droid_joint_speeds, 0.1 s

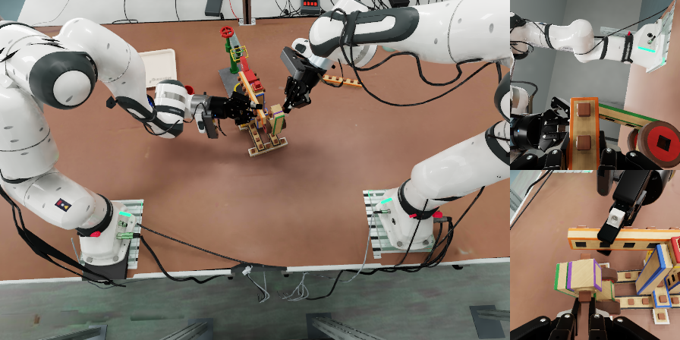R joints 14 -5 26 -136 45 125 -92, 299 -118 234, -32 47 -83, 94 27 -21, 13. L joints -32 24 -7 -134 -117 97 -118, 299 -26 228, -21 -97 9, -19 -5 -98, 32. Camera -257 11 1030, 39 -1 -92, -5 -100 -1

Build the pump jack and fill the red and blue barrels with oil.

[0.00, -0.01, 0.01, -0.01, 0.01, 0.00, 0.00, 1.00, 0.00, 0.00, 0.00, 0.00, 0.00, 0.00, 0.00, 1.00]
